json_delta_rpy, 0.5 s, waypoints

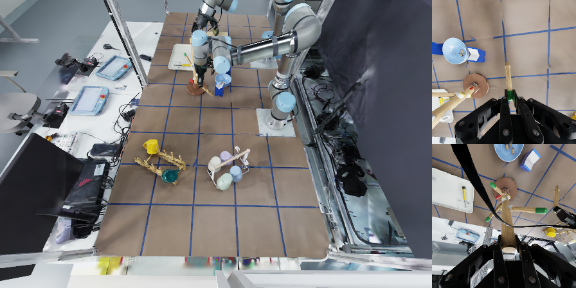R 595 33 383, 48 16 -86, -32 95 0, 35. L 533 255 237, 2 -7 -100, 7 99 -7, 15. Camera 447 1137 1015, -2 -49 -87, -100 -1 3

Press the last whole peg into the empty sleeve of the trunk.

{"right": {"grip": 0.00}, "left": {"position": {"x": 36.1, "y": 21.0, "z": 36.0}, "rotation": {"roll": -5.4, "pitch": -2.3, "yaw": 9.6}, "grip": 0.00}}
